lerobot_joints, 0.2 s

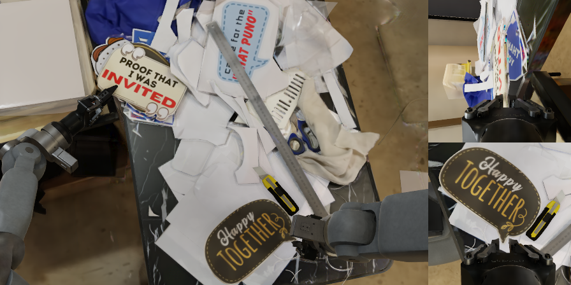R joints 42 59 -128 122 82 -22 8, 287 -146 83, 5 21 -98, 98 -21 1, 17. L joints 35 -54 21 -29 60 -38 -36, 662 299 32, 74 -62 -26, -20 18 -96, 10. Camera 197 36 1245, 26 0 -97, 2 -100 0
{"right_j1.pos": 42.0, "right_j2.pos": 59.0, "right_j3.pos": -127.6, "right_j4.pos": 122.0, "right_j5.pos": 81.5, "right_j6.pos": -21.5, "right_j7.pos": 7.8, "right_grip.pos": 17, "left_j1.pos": 35.5, "left_j2.pos": -53.5, "left_j3.pos": 21.5, "left_j4.pos": -29.1, "left_j5.pos": 60.1, "left_j6.pos": -37.7, "left_j7.pos": -36.4, "left_grip.pos": 10}

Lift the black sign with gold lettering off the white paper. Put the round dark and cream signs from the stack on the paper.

{"right_j1.pos": 42.0, "right_j2.pos": 59.0, "right_j3.pos": -127.6, "right_j4.pos": 122.0, "right_j5.pos": 81.5, "right_j6.pos": -21.5, "right_j7.pos": 7.8, "right_grip.pos": 0, "left_j1.pos": 39.5, "left_j2.pos": -51.1, "left_j3.pos": 20.8, "left_j4.pos": -33.2, "left_j5.pos": 59.4, "left_j6.pos": -36.3, "left_j7.pos": -39.5, "left_grip.pos": 0}
